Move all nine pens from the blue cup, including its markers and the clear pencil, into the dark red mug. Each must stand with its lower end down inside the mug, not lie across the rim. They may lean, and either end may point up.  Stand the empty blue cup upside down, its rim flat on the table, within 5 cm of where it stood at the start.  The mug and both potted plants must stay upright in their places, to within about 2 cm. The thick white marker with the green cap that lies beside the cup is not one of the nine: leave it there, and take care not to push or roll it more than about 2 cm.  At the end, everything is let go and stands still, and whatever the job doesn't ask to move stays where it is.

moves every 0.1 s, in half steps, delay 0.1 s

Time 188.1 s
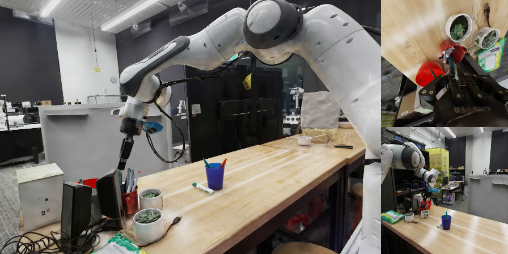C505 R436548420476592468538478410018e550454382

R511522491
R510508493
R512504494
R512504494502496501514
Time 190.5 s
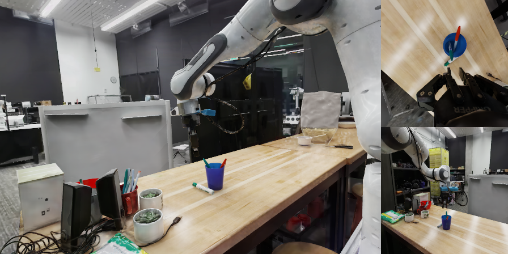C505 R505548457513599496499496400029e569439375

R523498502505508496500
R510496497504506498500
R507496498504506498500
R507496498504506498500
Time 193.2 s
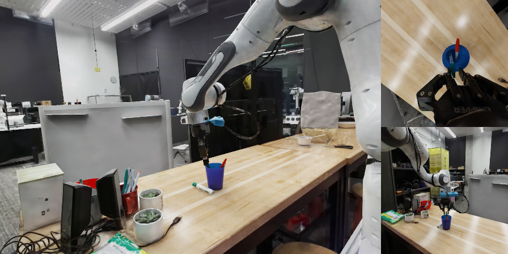C505 R514557457514599500486502401029e571438373

R495502504500500500471
R494498501500500500474
R496496502500500500483
R496496502500500500489
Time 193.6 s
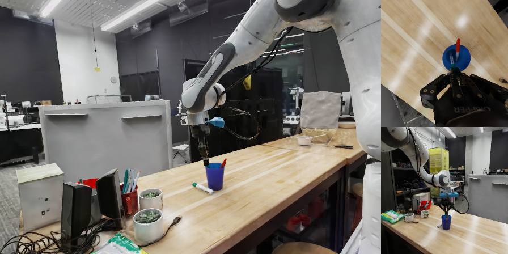C505 R514558457514599500486502401011e571438374

R498498503500500500489
R499498502498500499489
hold
hold
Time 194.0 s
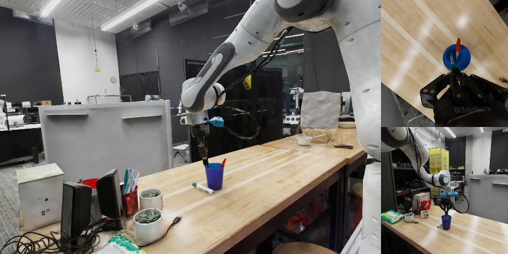C505 R513557457514599501486503401011e571438374

hold
R502500497
R494474498
R486448499
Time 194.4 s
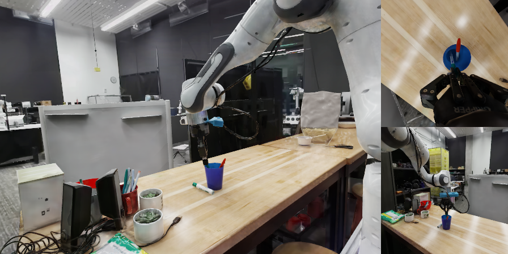C505 R513557458515599500486502401011e570438374

R467408501
R454378501
R452358497
R455350494
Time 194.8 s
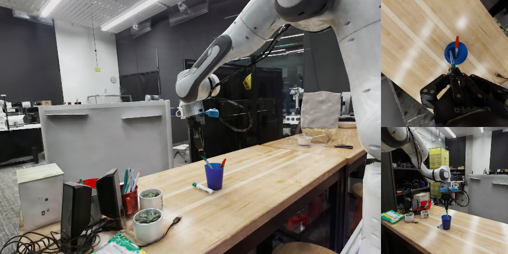C505 R509546459516599500487502401011e570438373

R466376492
R477404491
R485446489
R490476490
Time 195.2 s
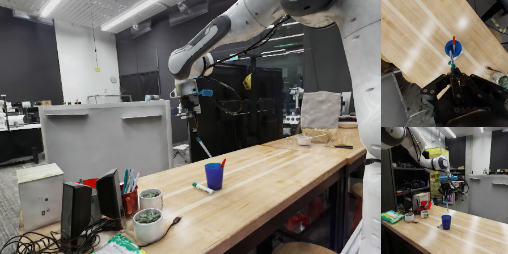C505 R504527460516599501487504401011e571436371

R494494488
R494498488
R494500488
R493498490
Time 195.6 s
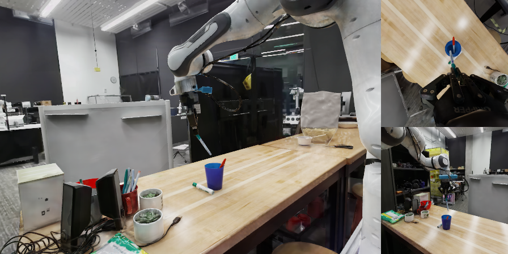C505 R504525460516599501487503401011e571436370

R494498491
R498498493
hold
hold
